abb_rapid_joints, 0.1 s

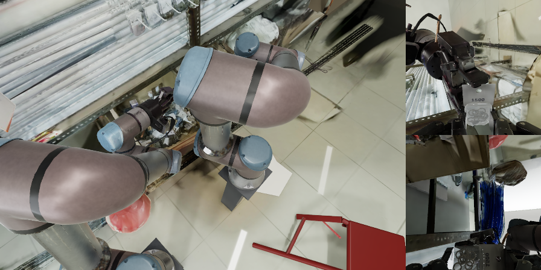R joints 24 -101 132 -50 -45 -163, 339 -222 473, 38 90 -21, -92 40 4, 67. L joints 35 -71 132 -221 -115 -71, 362 -220 476, 16 -94 -31, 11 33 -94, 32. Camera -88 97 1160, 33 -34 -88, -72 -69 0
T_ROB_R: MoveAbsJ [23.7,-100.5,131.6,-49.5,-45.1,-163.4], vmax, fine, tool0;
T_ROB_R: g_MoveTo 67.1;
T_ROB_L: MoveAbsJ [35.4,-70.5,131.8,-221.2,-114.9,-71.0], vmax, fine, tool0;
T_ROB_L: g_MoveTo 31.9;

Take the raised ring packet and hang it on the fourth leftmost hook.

T_ROB_R: MoveAbsJ [23.7,-100.7,131.7,-49.6,-45.0,-163.4], vmax, fine, tool0;
T_ROB_R: g_MoveTo 27.1;
T_ROB_L: g_MoveTo 0.5;
